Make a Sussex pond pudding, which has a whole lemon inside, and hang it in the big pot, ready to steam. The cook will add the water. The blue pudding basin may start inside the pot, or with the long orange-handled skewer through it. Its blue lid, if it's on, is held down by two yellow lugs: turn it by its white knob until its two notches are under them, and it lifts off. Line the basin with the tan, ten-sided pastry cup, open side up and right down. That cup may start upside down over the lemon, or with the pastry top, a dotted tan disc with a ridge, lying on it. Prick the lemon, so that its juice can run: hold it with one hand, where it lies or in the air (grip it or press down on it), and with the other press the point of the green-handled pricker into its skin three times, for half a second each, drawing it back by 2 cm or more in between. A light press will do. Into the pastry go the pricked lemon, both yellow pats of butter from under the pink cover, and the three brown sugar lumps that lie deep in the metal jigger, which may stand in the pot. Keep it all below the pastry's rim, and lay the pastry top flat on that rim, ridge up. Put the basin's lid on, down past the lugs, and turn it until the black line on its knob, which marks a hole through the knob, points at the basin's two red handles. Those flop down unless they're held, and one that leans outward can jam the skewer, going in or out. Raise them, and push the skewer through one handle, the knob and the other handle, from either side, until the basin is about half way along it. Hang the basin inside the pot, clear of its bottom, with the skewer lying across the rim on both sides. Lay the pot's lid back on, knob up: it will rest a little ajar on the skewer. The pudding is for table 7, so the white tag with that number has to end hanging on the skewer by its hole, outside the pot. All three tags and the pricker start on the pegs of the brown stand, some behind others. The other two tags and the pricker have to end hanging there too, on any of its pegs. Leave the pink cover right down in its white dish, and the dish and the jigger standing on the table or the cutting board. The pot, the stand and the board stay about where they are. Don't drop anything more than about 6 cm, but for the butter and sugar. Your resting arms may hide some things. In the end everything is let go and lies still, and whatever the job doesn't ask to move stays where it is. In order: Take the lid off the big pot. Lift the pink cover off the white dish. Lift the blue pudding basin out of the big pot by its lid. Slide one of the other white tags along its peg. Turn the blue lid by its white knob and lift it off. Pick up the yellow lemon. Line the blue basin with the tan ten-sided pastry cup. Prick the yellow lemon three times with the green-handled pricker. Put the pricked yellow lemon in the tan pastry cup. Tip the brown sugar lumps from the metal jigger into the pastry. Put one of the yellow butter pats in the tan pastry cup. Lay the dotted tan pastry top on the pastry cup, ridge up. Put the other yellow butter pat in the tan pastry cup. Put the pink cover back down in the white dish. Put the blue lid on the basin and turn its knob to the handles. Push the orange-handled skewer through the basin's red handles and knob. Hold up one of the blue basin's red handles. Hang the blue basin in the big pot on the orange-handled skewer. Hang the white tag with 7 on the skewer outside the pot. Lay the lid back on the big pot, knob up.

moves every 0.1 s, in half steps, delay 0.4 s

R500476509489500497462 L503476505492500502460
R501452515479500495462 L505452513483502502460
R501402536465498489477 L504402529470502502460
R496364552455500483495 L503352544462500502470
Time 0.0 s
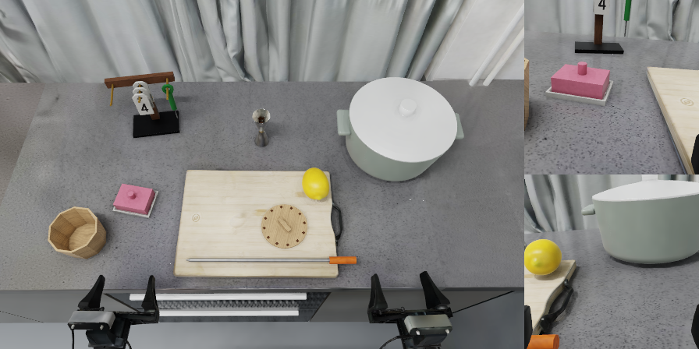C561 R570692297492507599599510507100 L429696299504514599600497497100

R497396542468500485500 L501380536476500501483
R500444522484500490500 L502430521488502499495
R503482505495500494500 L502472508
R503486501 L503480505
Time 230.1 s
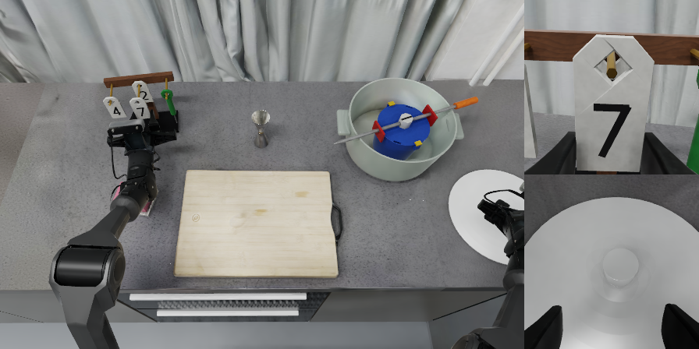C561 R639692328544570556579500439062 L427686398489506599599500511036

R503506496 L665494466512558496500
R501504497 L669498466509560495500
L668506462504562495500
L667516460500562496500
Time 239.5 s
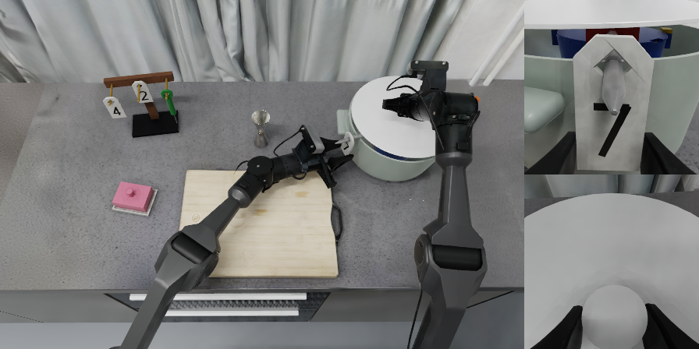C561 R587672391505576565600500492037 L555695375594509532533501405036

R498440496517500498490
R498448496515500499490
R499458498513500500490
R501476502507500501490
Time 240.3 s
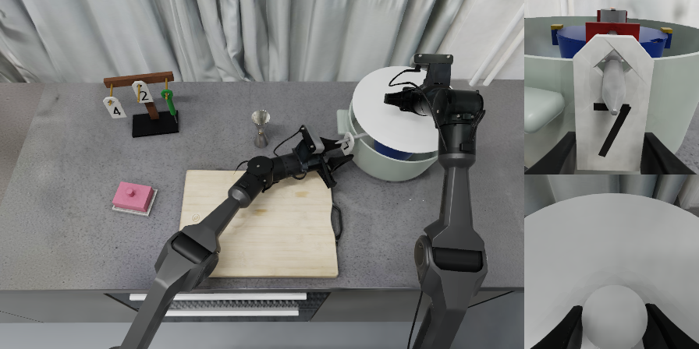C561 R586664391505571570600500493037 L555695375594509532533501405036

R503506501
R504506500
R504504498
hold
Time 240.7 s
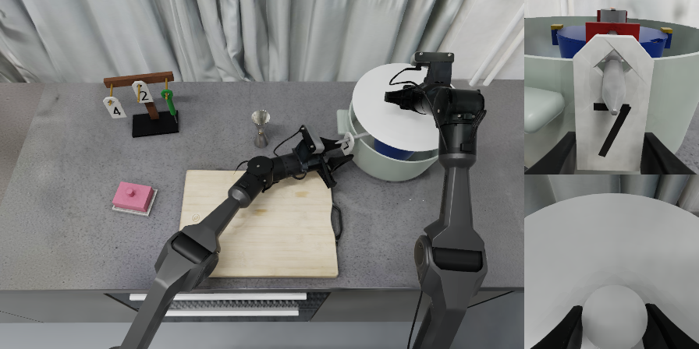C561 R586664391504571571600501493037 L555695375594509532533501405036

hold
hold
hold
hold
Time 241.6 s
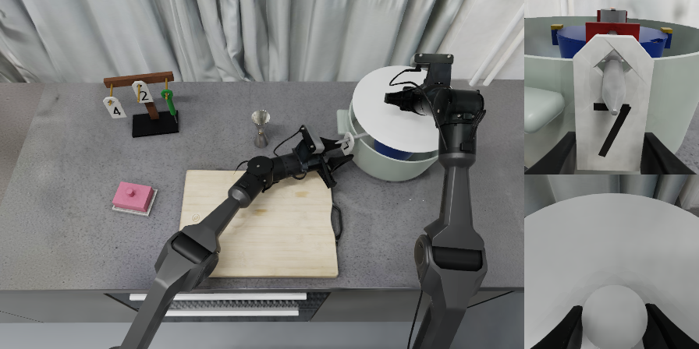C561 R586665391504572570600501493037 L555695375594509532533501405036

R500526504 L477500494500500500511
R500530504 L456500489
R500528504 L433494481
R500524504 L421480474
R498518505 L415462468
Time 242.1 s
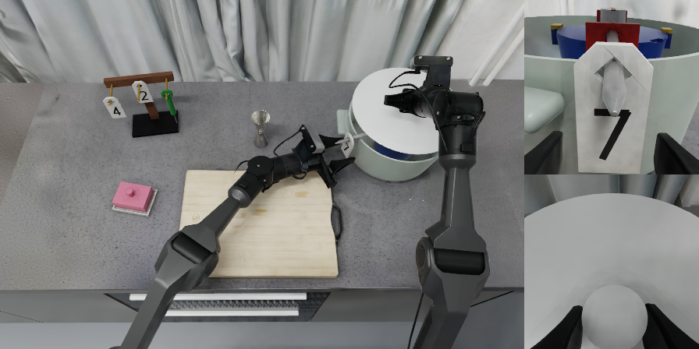C561 R586667390504572569600501493037 L555695375594510532533500405053

R498516505 L417450462503504496500
R498510505 L428444461503506496500
R498506505 L439444462500506496500
R498502505 L457460466500508496500
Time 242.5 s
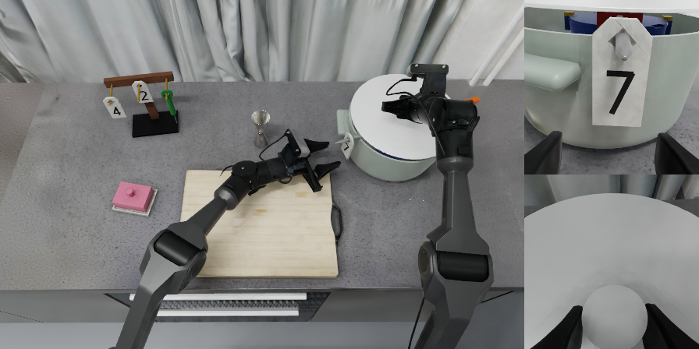C561 R586672390505572569600501493037 L542695372593512535535500406054

R497500504 L474476471499508498500
L488494477497508499500
L497506481496508497500
L501510484496508497500
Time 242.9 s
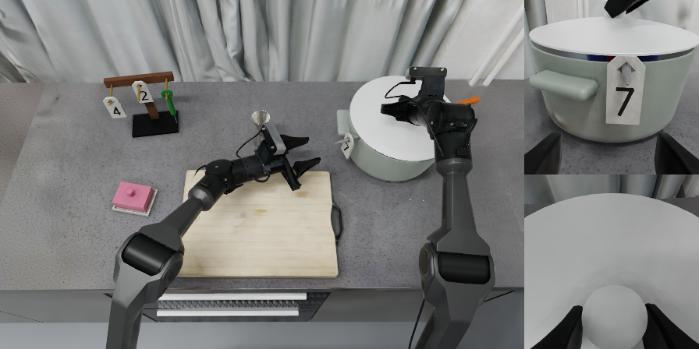C561 R587673391505572569600501493037 L530684369593510536536502407054

L502512486496506497500
L502512486495506498500
L502512486495506498500
L502506490496504497500
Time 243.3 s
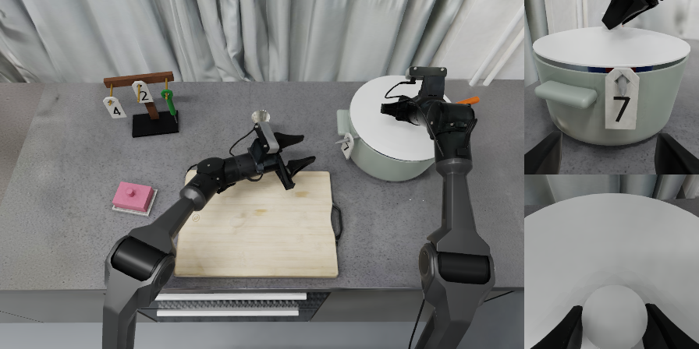C561 R587673391505571570600501493037 L528682368593510535535503406054

L501504493
hold
hold
hold
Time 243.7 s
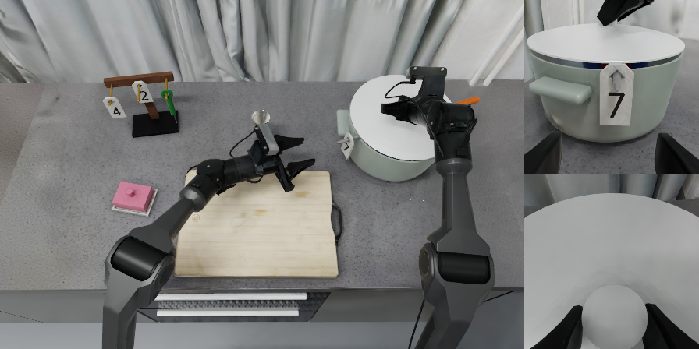C561 R587673391505571570600501493037 L528683366594511533533501406054

hold
hold
hold
hold
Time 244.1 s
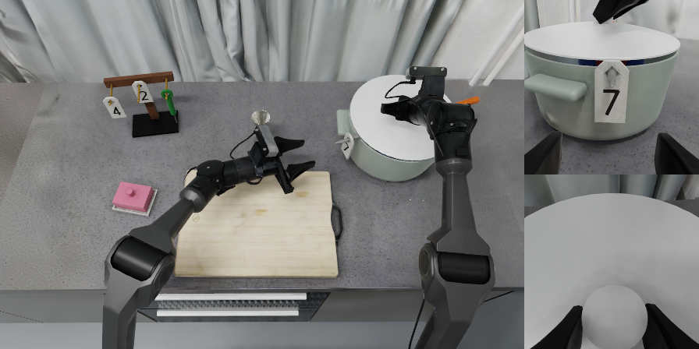C561 R587673391505571570600501493037 L529684366594511533533500406054

R500502500500500500530
R500502500500500500530
R502506499497500499521
R501524497491500500500
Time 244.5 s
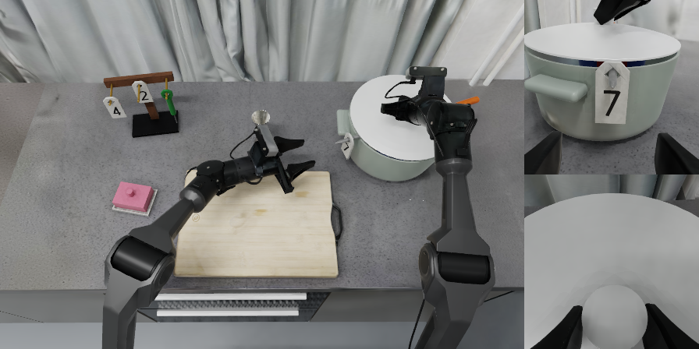C561 R587673391505571570600501493037 L528684366594510533533500406054

R500530496489500501500
R501532497489500501500
R501526497491500500500
R500496482
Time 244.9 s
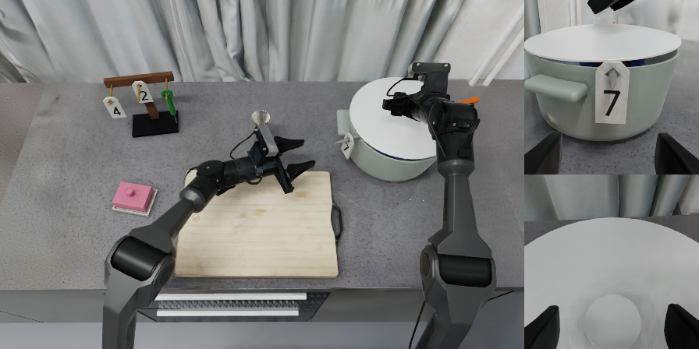C561 R587669392505567574600500493066 L528684366594510533533500406054

R497464468
R497438454
R496418448
R497426454
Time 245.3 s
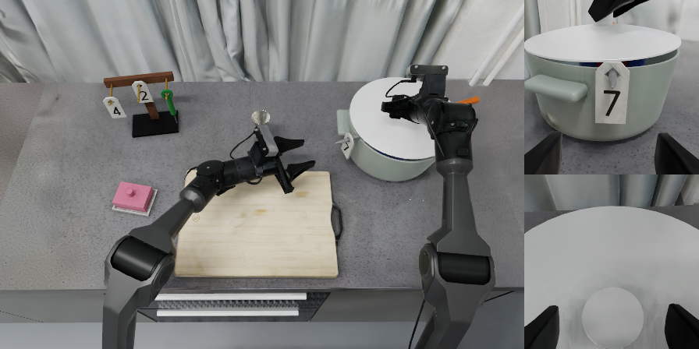C561 R587672391505571570600501493066 L528684366594510533533500406054

R499444464
R501472479
R503488489
R504494495
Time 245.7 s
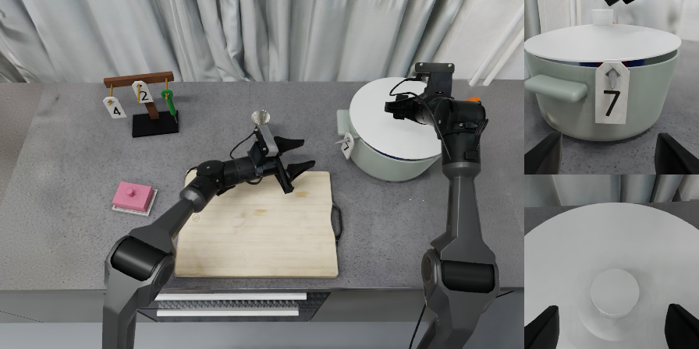C561 R585662384504571570600500493066 L528684366594510533533500406054

R504496498
R504494498
R504494498
R504496498
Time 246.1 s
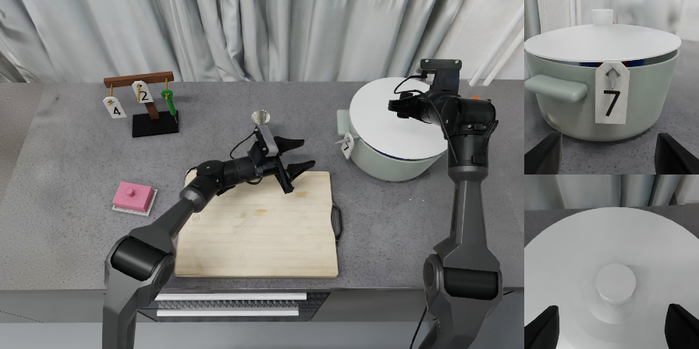C561 R585659382504571570600500494066 L528684366594510533533500406054

R504498498
R504498498
hold
hold
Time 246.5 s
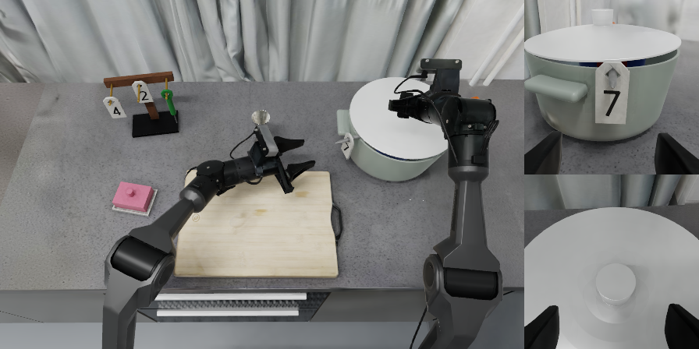C561 R585659382504571570600500494066 L528684366594510533533500406054

hold
hold
hold
hold
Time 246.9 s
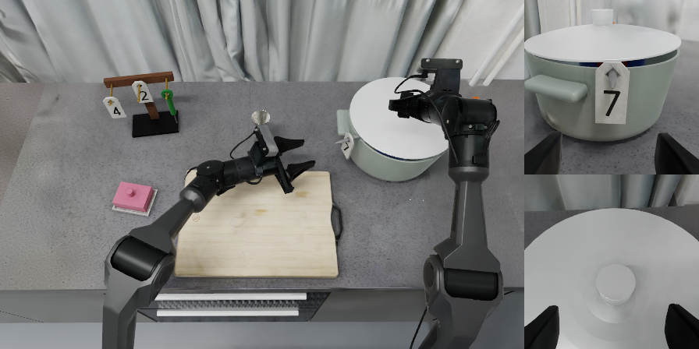C561 R585658381504571570600500493066 L528684366594510533533500406054

hold
hold
hold
hold
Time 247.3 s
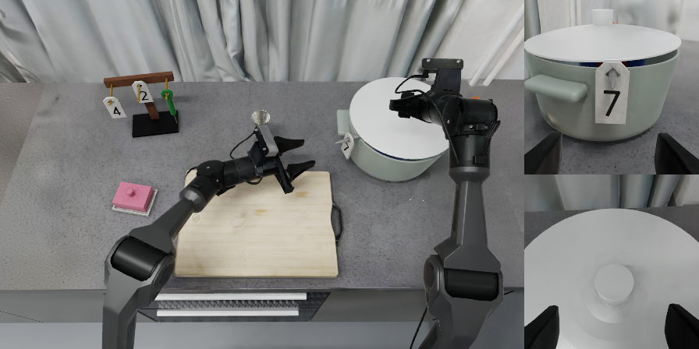C561 R585658381504571571600500493066 L528684366594510533533500406054

hold
hold
hold
hold
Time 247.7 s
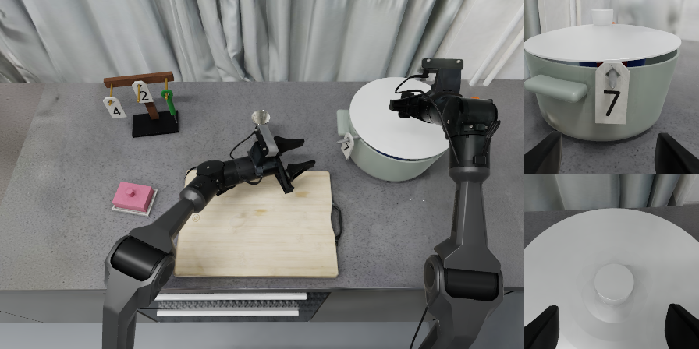C561 R585658381504571570600500493066 L528684366594510533533500406054

hold
hold
hold
hold
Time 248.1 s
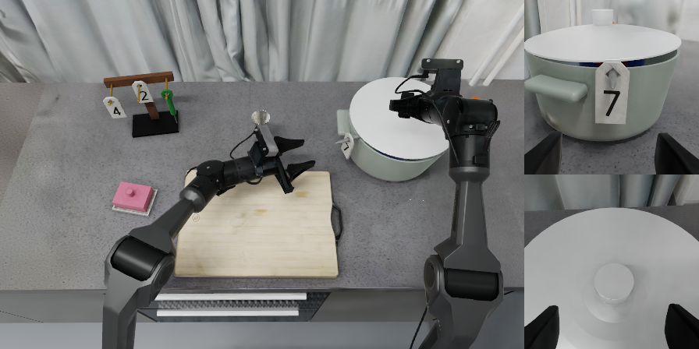C561 R585658381504571570600500493066 L528684366594510533533500406054

done
